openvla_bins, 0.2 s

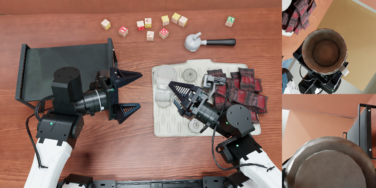R 87 -6 661, -83 -53 20, 8 23 97, 93. L -13 -6 632, 92 -22 34, 4 -78 -63, 100. Camera 895, -3 -35 -94

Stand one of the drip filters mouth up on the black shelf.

128 128 128 128 128 128 131 128 129 128 127 128 127 255
